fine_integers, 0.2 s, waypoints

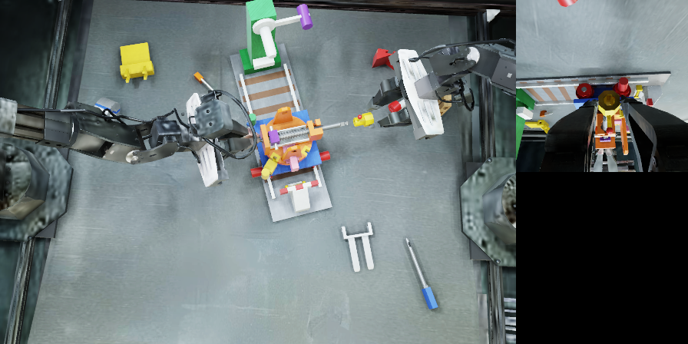R 141 -186 104, -14 48 -87, -96 -27 0, 21. L 86 23 114, 25 -85 -47, 96 29 -2, 0. Camera -184 7 948, 25 1 -97, 5 -100 1
14125,-18570,10399,-22071,16664,5911,2114,8649,2346,11420,12756,17380,-7896,0

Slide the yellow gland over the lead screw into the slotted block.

13959,-17748,10403,-21904,16663,5929,40,8650,2345,11421,12742,17407,-7912,0
